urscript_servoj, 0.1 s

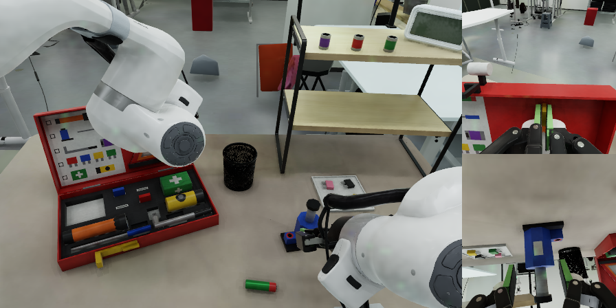R joints 29 -31 11 -171 -94 163 -59, 319 -170 79, 70 12 -71, -16 99 1, 62. L joints -5 2 -29 -132 100 127 -129, 598 192 180, 87 34 -34, 37 -93 2, 6. Camera -83 26 582, 79 -4 -61, -2 -100 3
servoj([0.4978, -0.5464, 0.1908, -2.9764, -1.6336, 2.8430, -1.0274]) # right
rq_move(63) # right
servoj([-0.0937, 0.0401, -0.5011, -2.2960, 1.7522, 2.2233, -2.2552]) # left
rq_move(237) # left

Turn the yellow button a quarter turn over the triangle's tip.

rq_move(64) # right
servoj([-0.0941, 0.0365, -0.4997, -2.2992, 1.7506, 2.2256, -2.2544]) # left
rq_move(193) # left
